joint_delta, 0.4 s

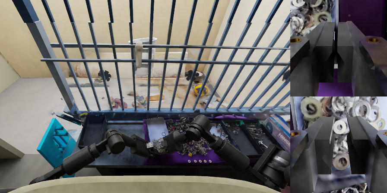R joints -62 78 43 -92 24 82 -49, 483 -122 46, 30 21 -93, 94 8 33, 12. L joints -104 -101 147 -78 -24 59 29, 441 -71 43, 9 -64 -77, -99 -13 0, 3. Torso joints 185. Base. Camera 118 -1 812, 73 -1 -68, 0 -100 0

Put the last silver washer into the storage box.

R520459520415550615529509 L500500500500500500500497 B500500500
